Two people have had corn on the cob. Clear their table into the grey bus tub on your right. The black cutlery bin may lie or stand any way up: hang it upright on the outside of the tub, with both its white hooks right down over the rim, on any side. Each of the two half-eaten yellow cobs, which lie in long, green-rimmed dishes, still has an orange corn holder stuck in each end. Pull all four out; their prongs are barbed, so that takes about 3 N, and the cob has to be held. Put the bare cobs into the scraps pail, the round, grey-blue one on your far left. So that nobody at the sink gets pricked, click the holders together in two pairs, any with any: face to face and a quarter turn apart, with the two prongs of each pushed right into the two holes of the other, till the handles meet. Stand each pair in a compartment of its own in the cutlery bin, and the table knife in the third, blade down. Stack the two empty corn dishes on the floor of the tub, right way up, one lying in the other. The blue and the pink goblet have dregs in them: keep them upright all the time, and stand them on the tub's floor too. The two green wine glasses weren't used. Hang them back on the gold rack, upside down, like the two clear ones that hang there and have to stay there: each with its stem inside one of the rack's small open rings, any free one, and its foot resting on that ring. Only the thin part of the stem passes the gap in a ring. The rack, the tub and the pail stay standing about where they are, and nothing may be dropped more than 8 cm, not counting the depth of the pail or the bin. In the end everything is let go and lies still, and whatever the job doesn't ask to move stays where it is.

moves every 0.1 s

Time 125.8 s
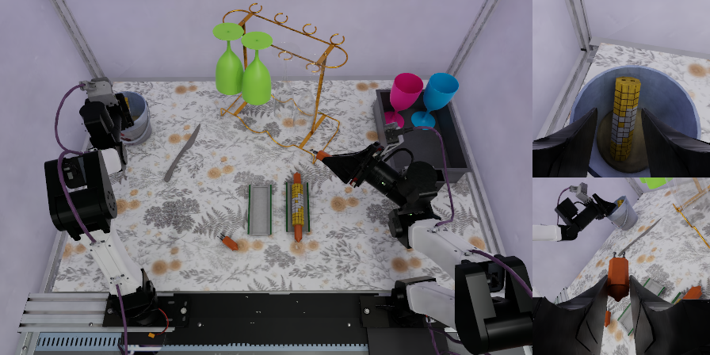C560 R533679370424491564544565562020 L391704426477517596597502523045

L499483502509498501500
L499483502508498501500
L499483502508498501500
L499484503507499501500
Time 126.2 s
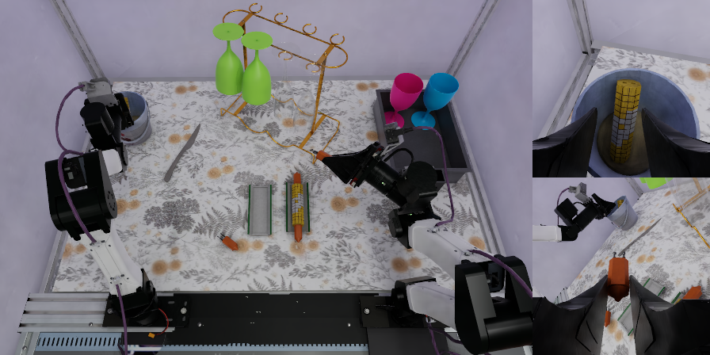C560 R533679370424491564544565562020 L391703426476514596597501525045

L499487502506500501500
L499485501504500501500
L500485499
L501478493
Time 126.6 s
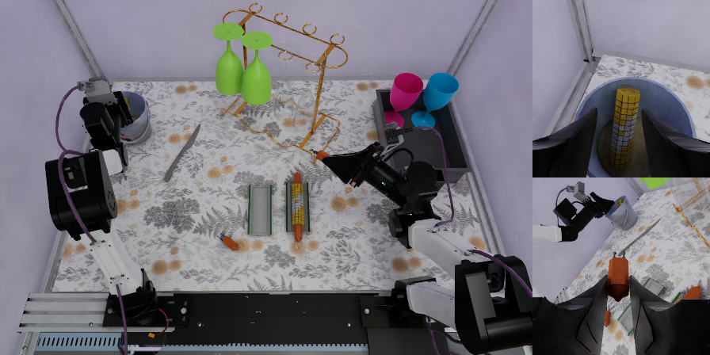C560 R533679370424491564544565562020 L391701427475511596597501525045

L503467487
L506464474
L509464462
L509475459
